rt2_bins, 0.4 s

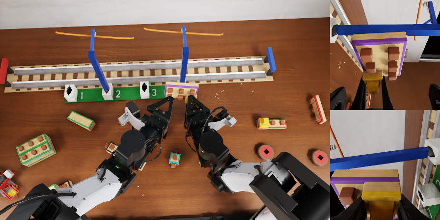R 355 -67 148, 97 19 -11, -13 8 -99, 30. L 324 3 180, 82 -55 -15, 12 -9 99, 82. Camera 29 22 899, 37 -1 -93, -4 -100 0

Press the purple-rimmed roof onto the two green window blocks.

0 128 128 128 128 128 128 255 147 112 122 124 130 124 30
